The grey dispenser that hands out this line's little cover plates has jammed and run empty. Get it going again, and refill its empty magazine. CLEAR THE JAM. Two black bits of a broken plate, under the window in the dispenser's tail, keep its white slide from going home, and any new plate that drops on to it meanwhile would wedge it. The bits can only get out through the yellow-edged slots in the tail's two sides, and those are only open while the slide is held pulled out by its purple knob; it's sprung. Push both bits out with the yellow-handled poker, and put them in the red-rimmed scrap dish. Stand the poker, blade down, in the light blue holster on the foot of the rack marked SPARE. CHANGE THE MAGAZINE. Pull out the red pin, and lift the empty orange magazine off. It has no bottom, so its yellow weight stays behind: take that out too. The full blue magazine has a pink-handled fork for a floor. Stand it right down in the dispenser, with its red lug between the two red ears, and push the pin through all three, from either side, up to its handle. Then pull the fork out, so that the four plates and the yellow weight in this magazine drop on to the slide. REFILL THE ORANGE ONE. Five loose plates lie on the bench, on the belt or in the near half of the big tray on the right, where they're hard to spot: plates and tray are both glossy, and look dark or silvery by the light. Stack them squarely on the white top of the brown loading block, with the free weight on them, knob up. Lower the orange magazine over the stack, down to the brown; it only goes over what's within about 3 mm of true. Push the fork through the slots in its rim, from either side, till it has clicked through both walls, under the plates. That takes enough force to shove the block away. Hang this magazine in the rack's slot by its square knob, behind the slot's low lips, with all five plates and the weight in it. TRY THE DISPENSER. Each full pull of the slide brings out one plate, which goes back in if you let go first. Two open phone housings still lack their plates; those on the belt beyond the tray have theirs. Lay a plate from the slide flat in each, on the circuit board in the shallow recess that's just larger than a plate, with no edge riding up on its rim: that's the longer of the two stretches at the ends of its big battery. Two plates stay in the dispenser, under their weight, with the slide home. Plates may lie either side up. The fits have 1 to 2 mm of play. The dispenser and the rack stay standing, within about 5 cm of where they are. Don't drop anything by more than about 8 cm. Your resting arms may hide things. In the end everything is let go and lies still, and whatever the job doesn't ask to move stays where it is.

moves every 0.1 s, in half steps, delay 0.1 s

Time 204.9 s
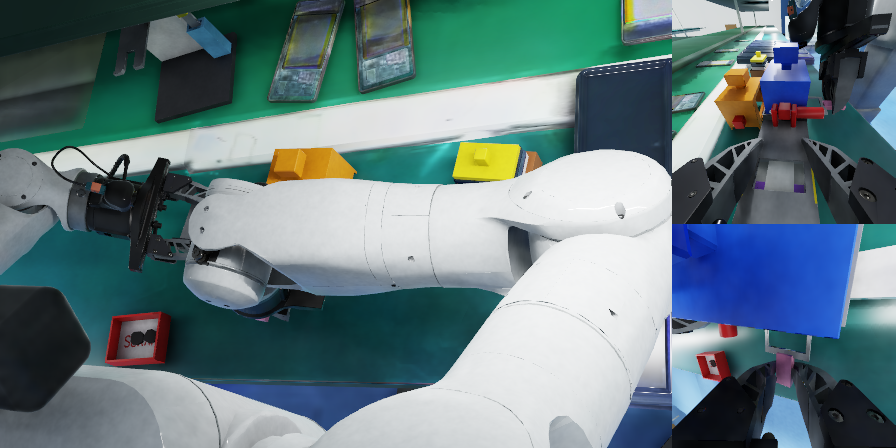C555 R378696325457590509586544474019e484639307 L367692352584551483478502402046e304615298

L493520489496500504500
L493520489496502504500
R497500488 L493514491496500504500
R492500477 L495510494496500504500
R489500471 L498506496496500504500
R489500471 L500502498
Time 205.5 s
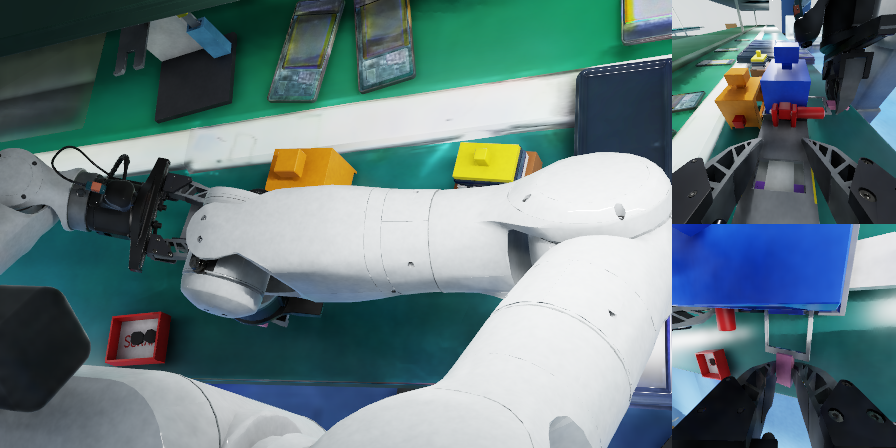C555 R378696322458590510586543474019e484640307 L366693352584552483479502402046e303615298

R492500479 L500500500
R492500483 L500494498
R495500486 L500486500
R495500486 L500482500
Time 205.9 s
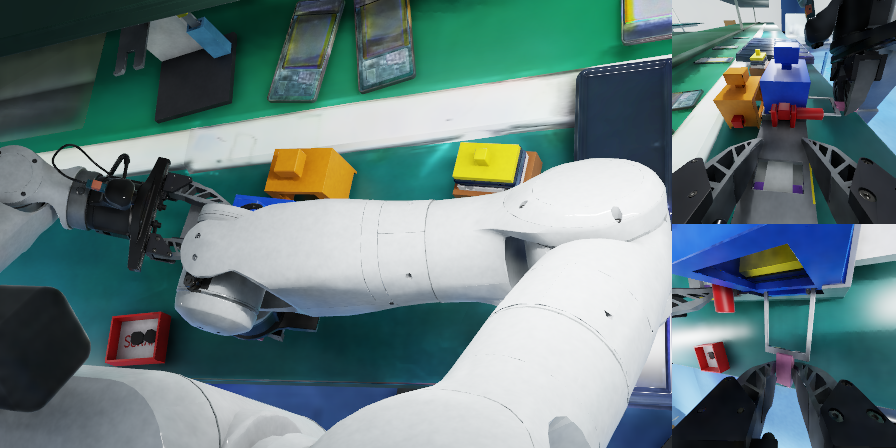C555 R377696319457590509586543474019e483640306 L366692351583553482478500402046e303614297

R495500486e499492508 L500482502
R495500486e499490508 L500484502
R497498492 L500490502
R495498492 L500490502
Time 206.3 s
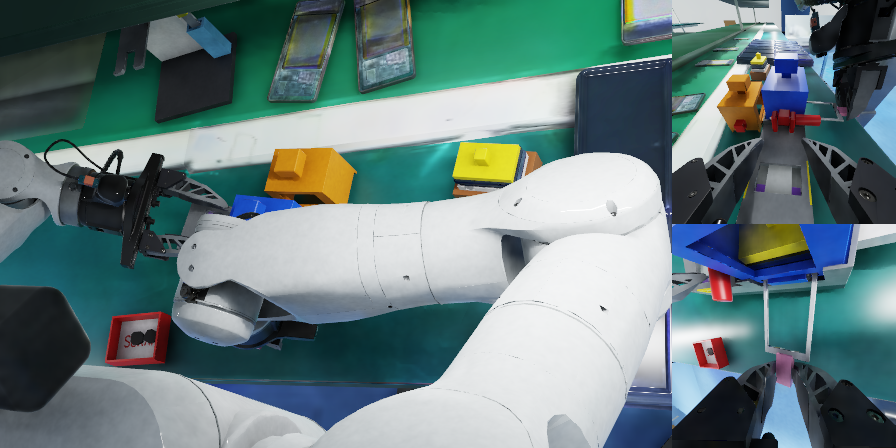C555 R376696316458590509586543474019e483640307 L366689351583553482478500402046e303612297

R495498490 L500488500
R495498488 L500488502
R493498485 L500490502
R492500481 L500488502
